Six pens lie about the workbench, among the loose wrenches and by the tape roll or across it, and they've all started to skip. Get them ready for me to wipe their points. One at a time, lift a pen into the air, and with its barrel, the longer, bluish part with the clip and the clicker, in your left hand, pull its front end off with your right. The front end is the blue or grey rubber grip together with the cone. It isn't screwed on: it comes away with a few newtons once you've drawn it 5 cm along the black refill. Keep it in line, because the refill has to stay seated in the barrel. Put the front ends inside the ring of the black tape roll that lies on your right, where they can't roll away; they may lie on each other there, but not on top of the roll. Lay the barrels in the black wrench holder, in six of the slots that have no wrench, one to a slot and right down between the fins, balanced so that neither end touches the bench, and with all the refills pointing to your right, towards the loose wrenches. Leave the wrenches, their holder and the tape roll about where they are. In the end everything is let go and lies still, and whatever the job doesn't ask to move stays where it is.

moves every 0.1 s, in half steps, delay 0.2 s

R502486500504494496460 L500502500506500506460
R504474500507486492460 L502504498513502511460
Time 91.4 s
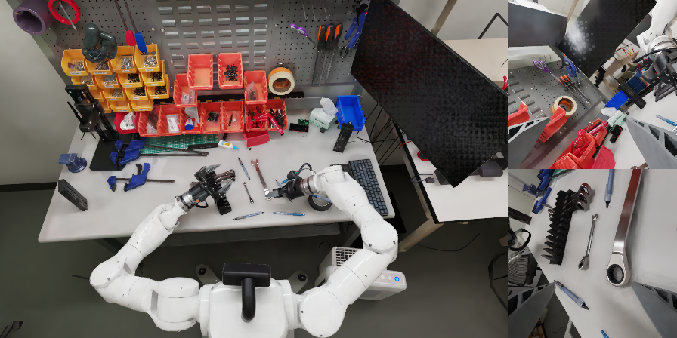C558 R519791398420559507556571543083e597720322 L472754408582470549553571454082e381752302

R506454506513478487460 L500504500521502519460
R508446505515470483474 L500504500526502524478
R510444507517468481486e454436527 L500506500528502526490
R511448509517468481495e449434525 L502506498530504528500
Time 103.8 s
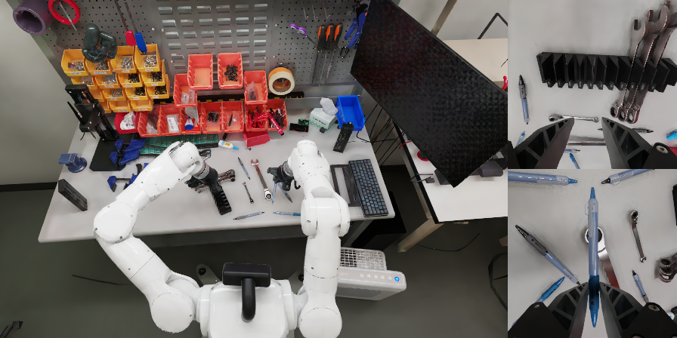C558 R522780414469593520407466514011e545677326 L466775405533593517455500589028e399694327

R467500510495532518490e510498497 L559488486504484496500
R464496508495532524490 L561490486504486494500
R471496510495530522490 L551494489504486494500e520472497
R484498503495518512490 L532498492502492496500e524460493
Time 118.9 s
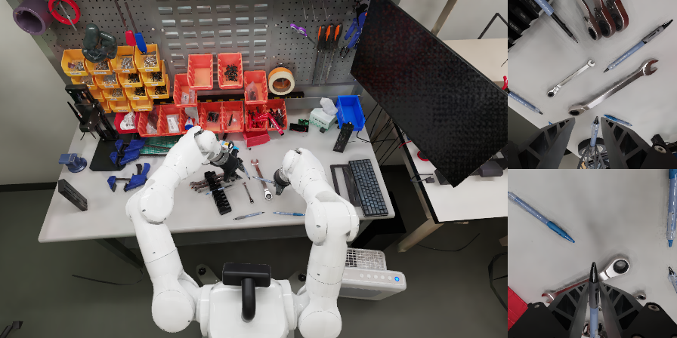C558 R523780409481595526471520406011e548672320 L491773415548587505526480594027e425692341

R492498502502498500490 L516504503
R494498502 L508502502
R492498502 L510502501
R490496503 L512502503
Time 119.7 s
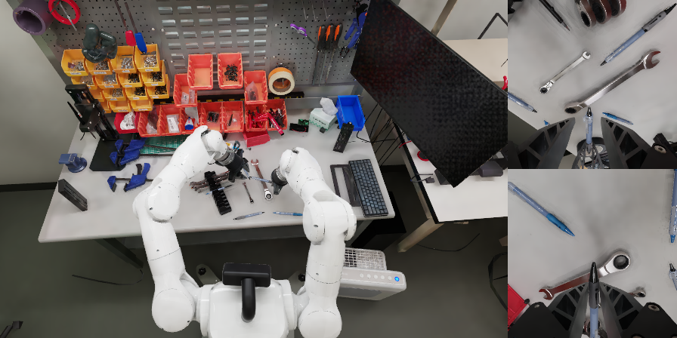C558 R521780410481594527472521406011e547673321 L495774416548588505527480594027e428693342

hold
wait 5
L514516497502502500500
L526530496
L524532493
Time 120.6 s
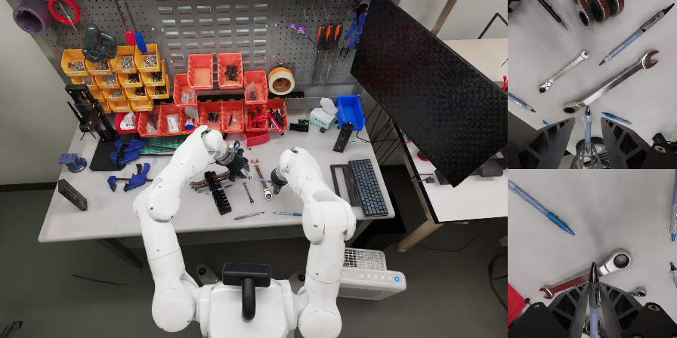C558 R520780410481594527472521406011e546673321 L496774416549587506527479594027e429693343

L516522495
L506510500500500500473
L502504498500500500473
L500500500500500500485
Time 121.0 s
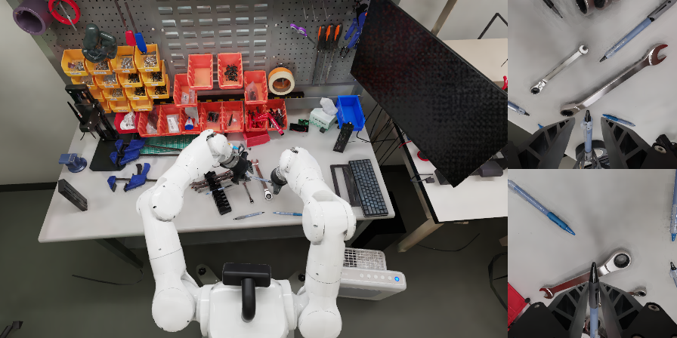C558 R520780410481594527472521406011e546673321 L500779415548587505528479594015e430694344

L500500500500500500490
L498500500500500500490
L498500500500500500490
R508500498
R516500495
R537500490
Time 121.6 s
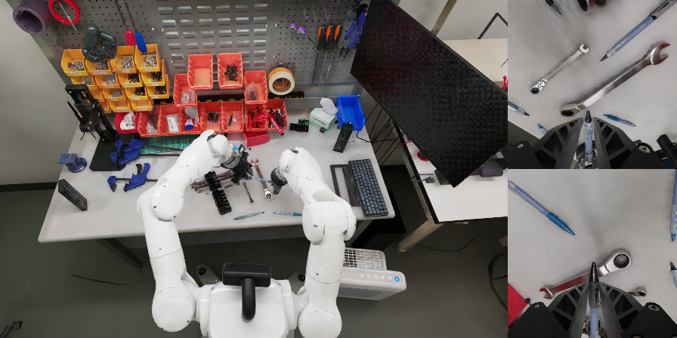C558 R520780410481594527473521406011e547672321 L500779415549587505528479594010e430695344

R559502484
R577502479
R579502477
R569502480 L496500500
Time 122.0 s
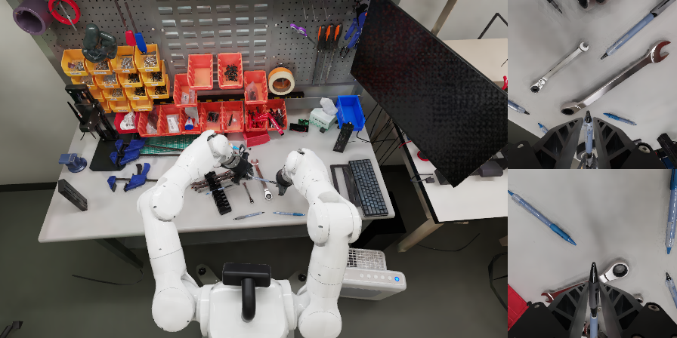C558 R529780408481594527473521406011e551671319 L500779415549587505528479594010e430695344

R559502482498504502490 L494500500498498500490
R549502487496514502490 L478500495496488500490
R546502491494522504490 L461500490494478500490
R548502493492526504490 L445498483492474500490
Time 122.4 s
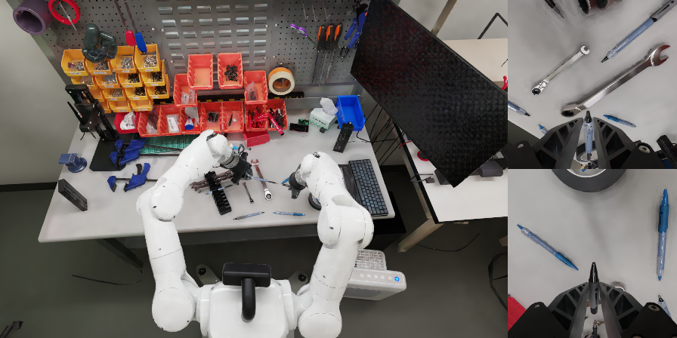C558 R541780405481595527469520407011e556670316 L498779415548587506524480595010e428694343

R556502493492530506490 L437498480490474499490
R558502494492530506490 L433500480490474499490
R562504494492530504490e512504501 L433502480492474500490
R560512496492530504490e510506505 L437506480492474498490
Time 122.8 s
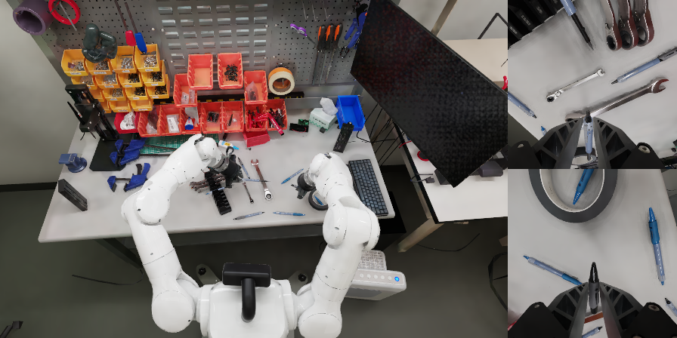C558 R550780403482595525451514414011e559670315 L485779412547588509505487599010e419691338

R562522492492530504490 L435510480492474498490
R560532490492528504490 L433518480492474498490
R560538492492528504490 L437520480492474498490
R554540493492530504490 L437524482492474498490
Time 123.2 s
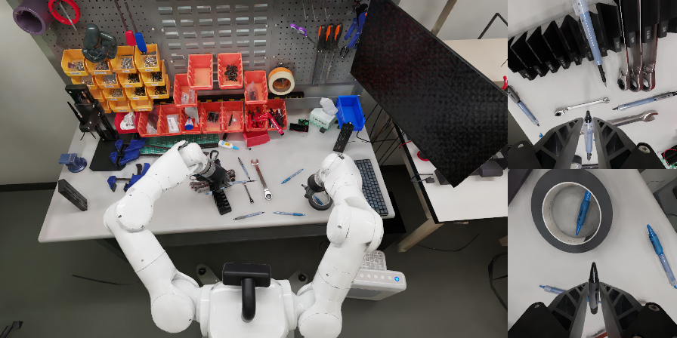C558 R561782402484596524434508425011e562672316 L472781409545588513486492599010e409689331

R546536493492528504490 L445522483494476496490e452516471
R530526494494518502490 L465516488496484498490e465514480
R526522494496516502490 L473512490496486498490
R524522495496518502490 L478510493496484498490
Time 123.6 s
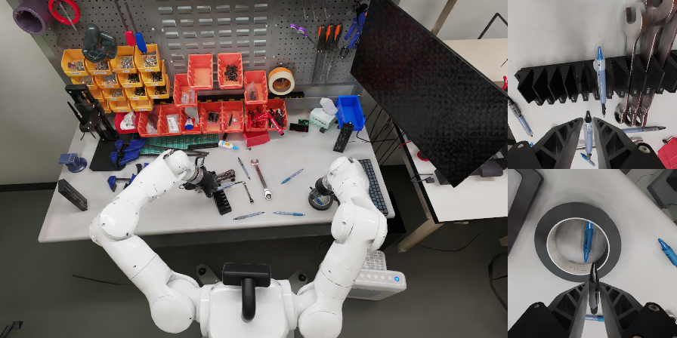C558 R569788402485596523422503437011e566675318 L460786406543589516470497595010e400691326

R524522495496516502490 L476512493496484496490
R520518495496510500490 L482510493498492498490
R518516495 L484508495
R516516497 L488506497
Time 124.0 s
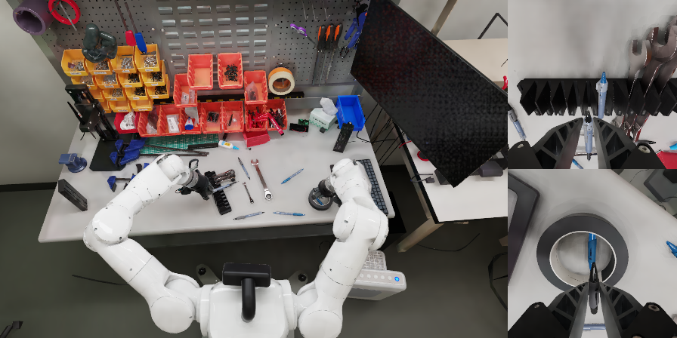C558 R572791401485596522417500445011e567676319 L455789404543589518461500592010e397693323

R516514497 L490506497
R516514497 L492506497
R516514495 L490506495
R514514495 L490504495
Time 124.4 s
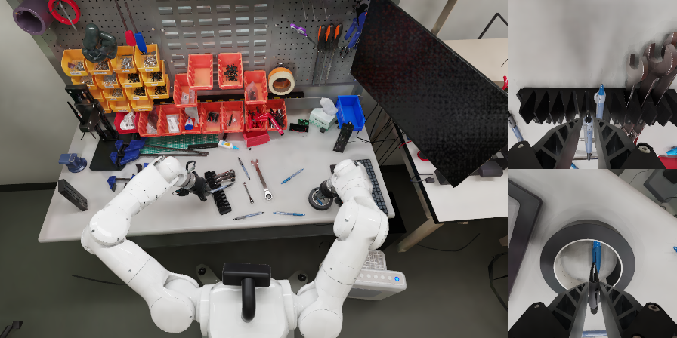C558 R574793401486596522416500445011e568677320 L453790404542589518461500592010e395694322

R512510497 L496502496
R508506498
R506504498
R506504498
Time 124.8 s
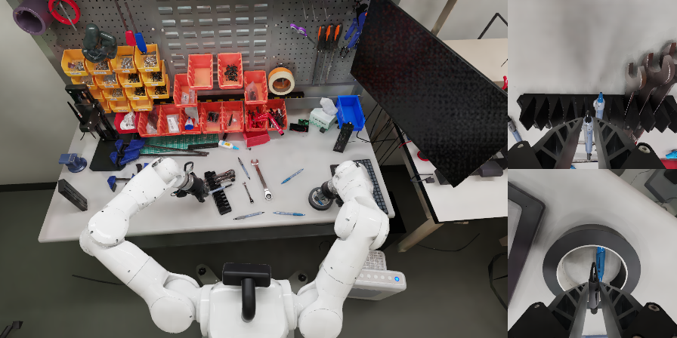C558 R575794401486596522416500445011e569678320 L451791403542589518461500592010e395694322

R506504498
R506504498
R504504498
hold
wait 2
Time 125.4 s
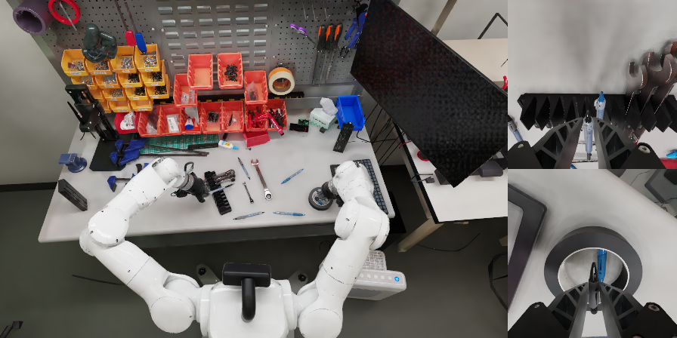C558 R576795401486597522416500446011e569679321 L452791403542589518461500592010e394694322

hold
R500508500 L500508500500498498490
R500518500 L500514498
R506528504 L500526496
R510534507 L500532496
R513528509 L500528496
R510520507 L500518496
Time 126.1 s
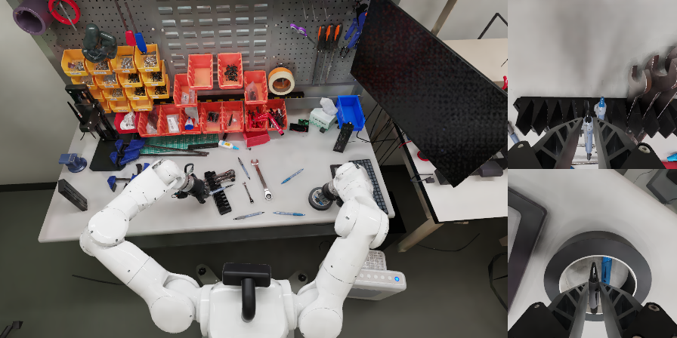C558 R578799402486597522416500446011e570681322 L452794403543588519460500592010e394695322

R502508506500500502514 L500510496500500498514
R498502502500500502506 L500504496500500498505
R496480502 L498494498
R494460502 L498482502
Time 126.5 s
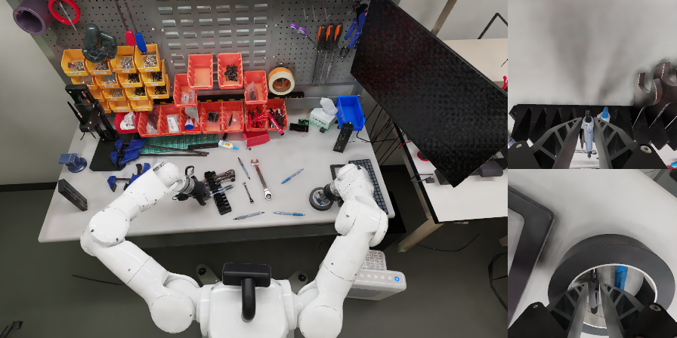C558 R580802402486597522416500446020e571683324 L452796402544588519460500592018e394696322

R492448500500496500500 L498460504
R490446497500490498500 L496444506
R473466486500478498506 L497442508
R458484475500466498506 L498448508
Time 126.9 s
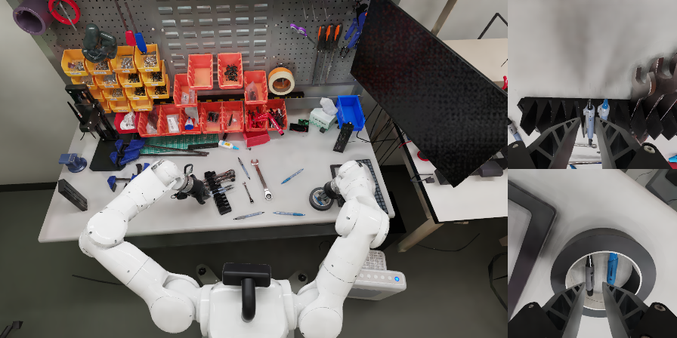C558 R578794402485597521418499443018e570680322 L452790403544588518460501592015e393695321

R444496461498460498500 L498468506
R437494460498460498500 L500484504
R433494458498458500500 L500496500
R435496458498458500500
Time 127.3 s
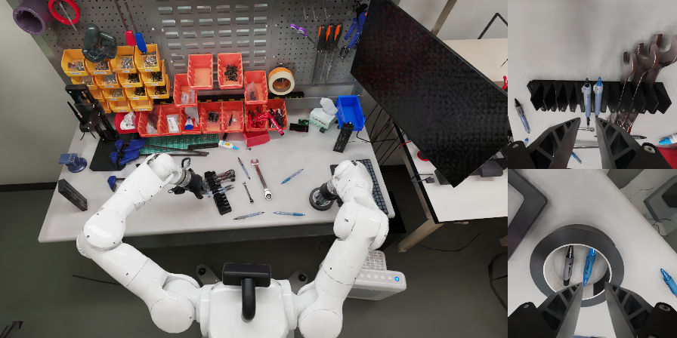C558 R569793395482597516435500424023e567676319 L451783404544588519460501592015e394692319

R439498460500460500500e474484494
R446498465500464502500
R466498476498476500500
R473498482500476500500
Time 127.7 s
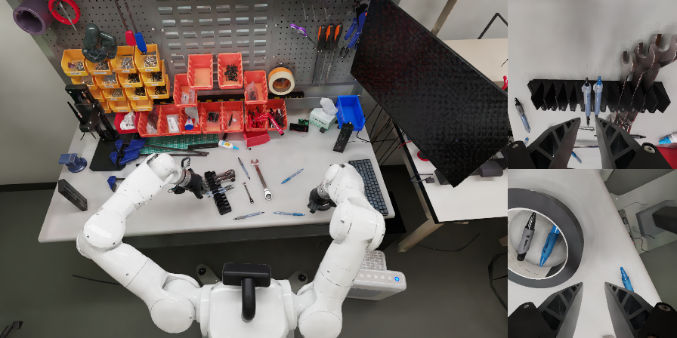C558 R558793387478597510459500409023e564673318 L451783404544588519460500592015e394692319

R471498482500472502500
R471498482500474502500
R477500487500478502500
R481500489500480502500
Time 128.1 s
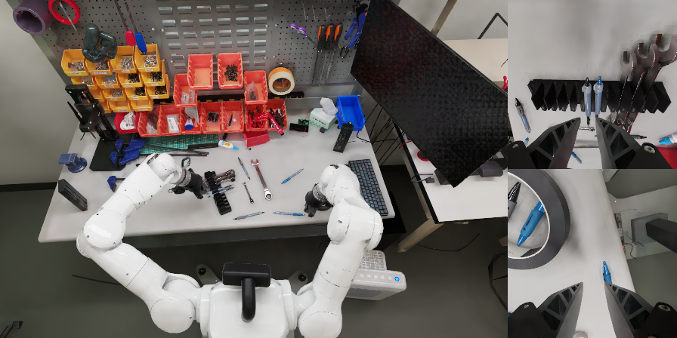C558 R553793384476597506476500403023e562673318 L451783403544588519460501592015e394692319

R483498489500480502500
R488498493500484502500
R488500493500492500500
R485500491500496500500
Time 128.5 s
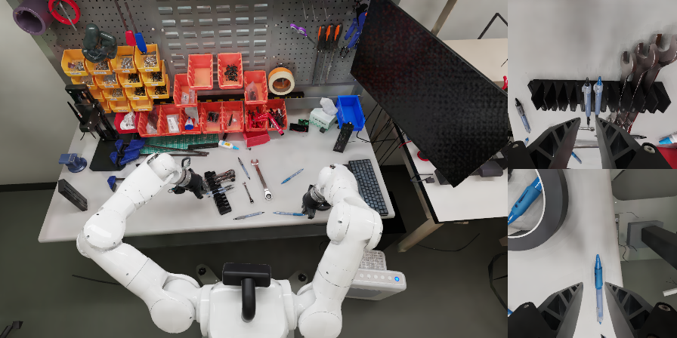C558 R550793382474597503489500401023e562673318 L451783403544588519460500592015e394692319

R488500493
R494498498
R496498500
R496498500
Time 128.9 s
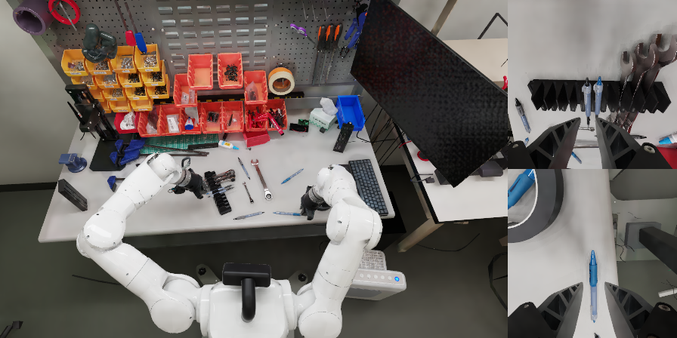C558 R549793381474597502490500400023e562673318 L451783404544588519460500592015e394692319

R496498500
R496498500
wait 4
R498512500
R498524500
R498542498
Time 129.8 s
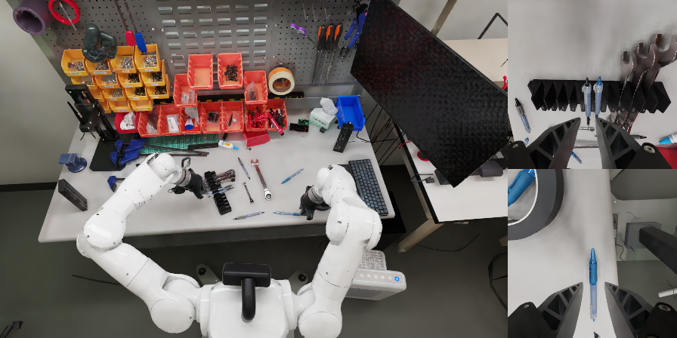C558 R548793381474597503490501400023e562673318 L451783404544588519460500592015e394692319

R496554496
R496544496
R498530494
R500514498498498502477
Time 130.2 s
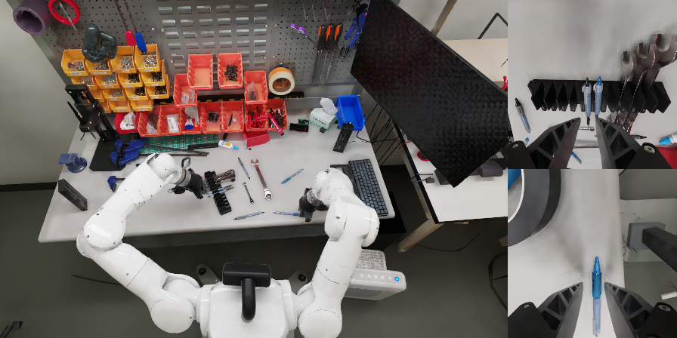C558 R548801381474597503490501400023e562676321 L451783404544588519460500592015e394692319

R500506498498498502477
R502504500500500500489
R500502498500500500489
R500502498500500500489
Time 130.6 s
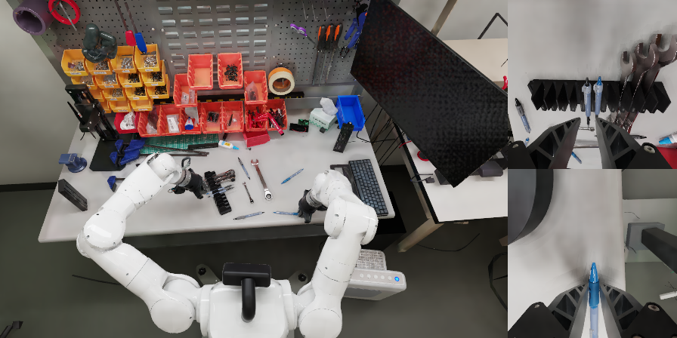C558 R548803381474596502491500400011e562677322 L451783404544588519460500592015e394692319

R500478498 L510496503502506502513
R500452500 L518490507504512502512
R493432512502502500490 L535484510506518502508
R487426523506506498490 L541482512506520502500
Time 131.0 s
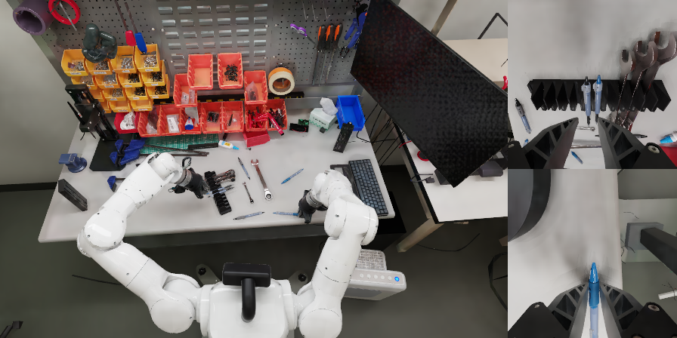C558 R547799380474596501491499400011e561675321 L453781404544588518464499593026e396691320

R483434523508504498490e472470472 L541482512506520502500
R476442530508504498490 L541482513506520502500
R470448534508506498490 L547482513506522502500
R459454547510508497490 L557480516508526502500
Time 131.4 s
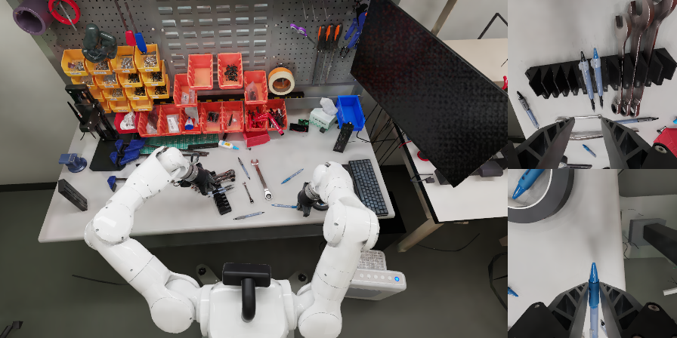C558 R544787384475597506488503401011e558670316 L461778406545588515478494597027e401689325

R453462551510508497490 L561480518508528502500
R451480553510508497490 L565484520508528502500
R451492553512508497490 L567486520508528502500
R451500549510508497490 L567490520510530501500
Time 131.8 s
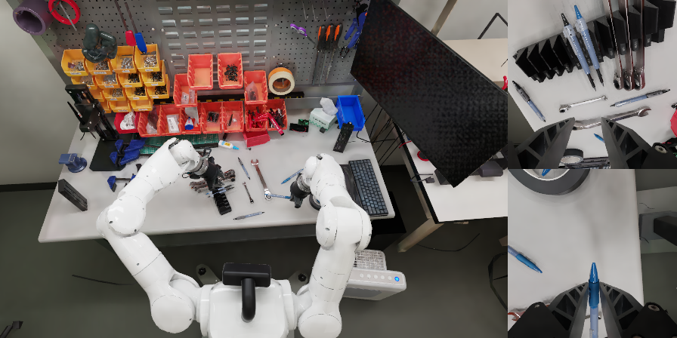C558 R535780394477596514481510402011e552669316 L473774410547588511497489599027e409689331

R453500545510508497490 L563492520510528501500
R470500530506504498490 L541496512506516500500
R475500524506504500490 L535500510504516500500
R478500525506506500490 L533502510506520500500
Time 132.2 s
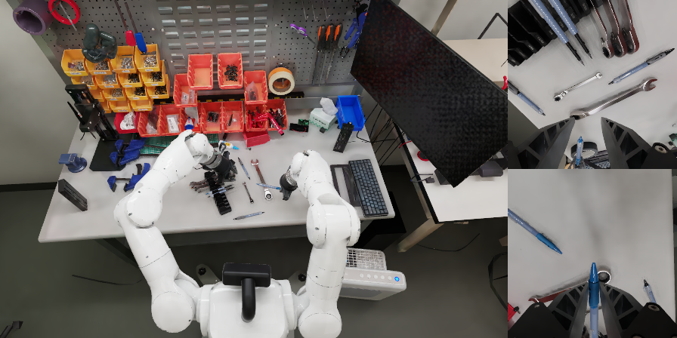C558 R527780403479595521477516404011e547670318 L485772413548587508515483597027e418690337

R479500519506504500490 L533504508506518500500
R483500517 L524504507504508500500
R487500515 L520506507502504500500
R489502513502502500490 L520504505
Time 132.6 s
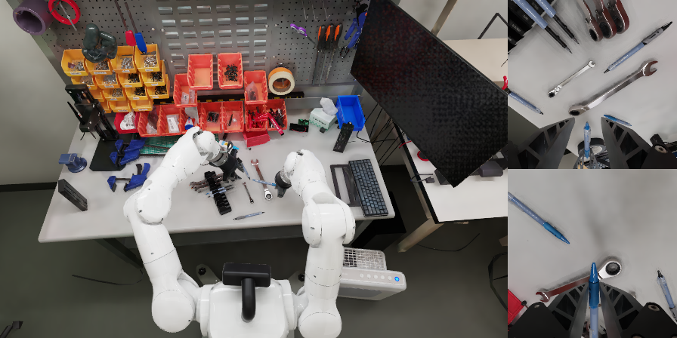C558 R523780407480595526473520406011e545670319 L490773414548587506526480594027e423692340

R491502509e484504505 L516504505500502500500
R491500509 L516504503
R493500508 L516504503
R493500510 L516504503
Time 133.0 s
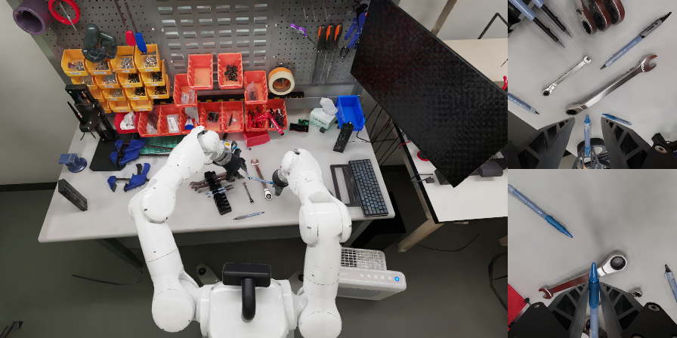C558 R521780409480594527473521406011e543671320 L493773415548588506527479594027e426693342

R496502506 L512502501
R496502502 L506502502
L504500502
hold
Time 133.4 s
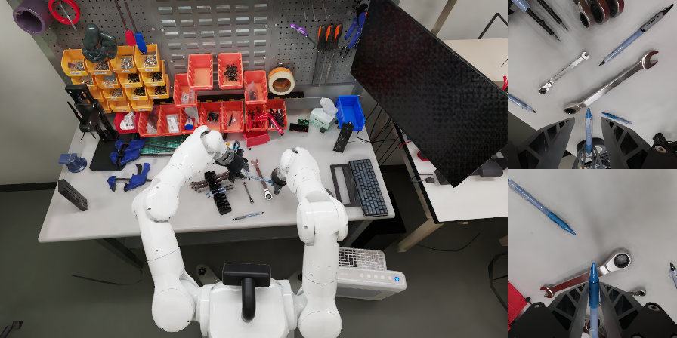C558 R520780410480594527473521406011e542672320 L495774416548588505527479594027e427693342

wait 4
L514516497
L526528496
L525530490
L518520495
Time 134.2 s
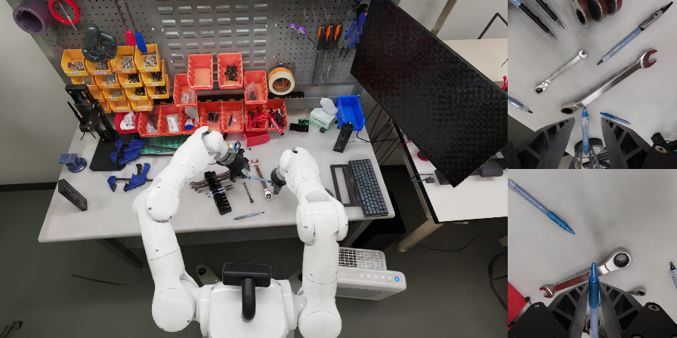C558 R520780410480594527473521406011e542672321 L498776416548587506527479594027e428694343

L508508498500500500472
L502502498500500500472
L500500500500500500485
L500498500500500500490
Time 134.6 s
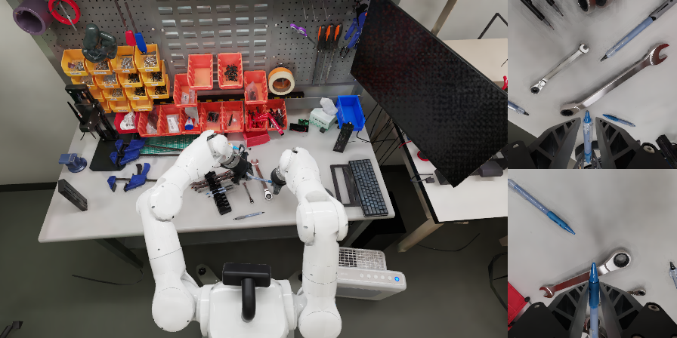C558 R520780410480594527473521406011e542672321 L500779415548587506527479594010e429695344

L500498500500500500490
L500498500500500500490
R508498500
R516498497
R537500490
R559502484
R577502479
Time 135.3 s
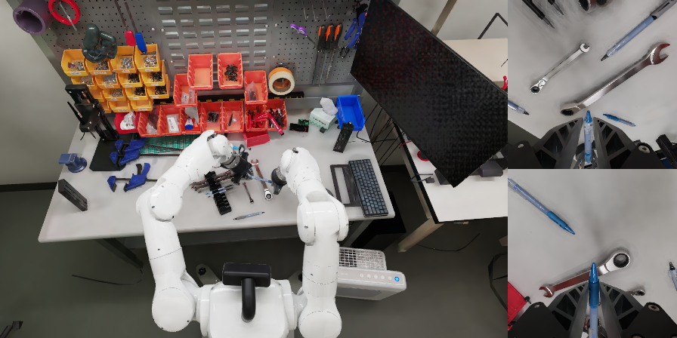C558 R522780409479594527474521406011e543672320 L500779415549587505527479594010e429695344

R579500477 L496502502
R569498482498504500490 L496502500
R559498484 L494502498500498500490
R549498489498514502490 L475500492496488500490
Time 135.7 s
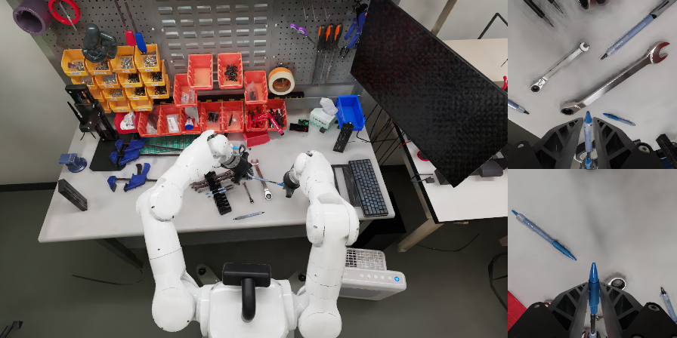C558 R536780406480595526473520406011e549670318 L500779415548587506527479594010e428694343

R546498491494524504490 L459500487492480500490
R548498495492526504490 L445500481490476501490
R556498497492528504490 L438502476490474499490
R560502496494530506490 L432502474492472498490
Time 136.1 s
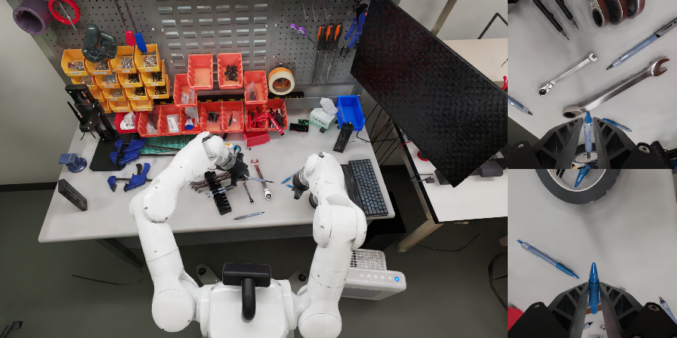C558 R544780404482595525461516409011e553670317 L493779413547588508515483597010e423692340

R560504494494530506490 L432504472492472498490
R562512492492530504490e514508505 L434510472490474499490
R560520494492528504490e513510511 L434514472490474499490
R560530492492528504490 L434520474492474498490
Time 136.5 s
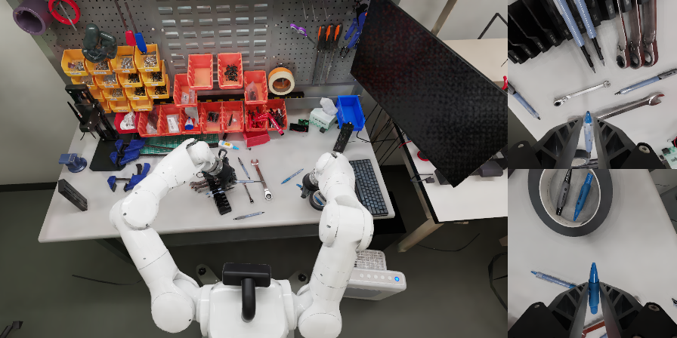C558 R555780403483595525442510419011e556671317 L480779409546588512495489599010e412689333

R560534492492530504490 L436522474492474497490
R554536493492530504490 L438528472490474497490
R544532495494526504490 L444526475492476497490
R530522496496518502490 L465518482494484498490
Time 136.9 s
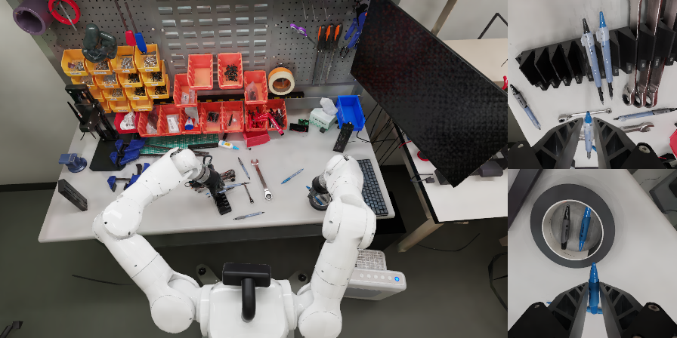C558 R566786402484596523427504432011e559673319 L466783404544588516476495597010e402690326

R526518496496516502490 L473516486496486498490
R524518499496518502490 L475514488496484498490e471518482
R526520496496516500490 L473516488494484498490e471520482
R522516497498510500490 L483510491498492496490
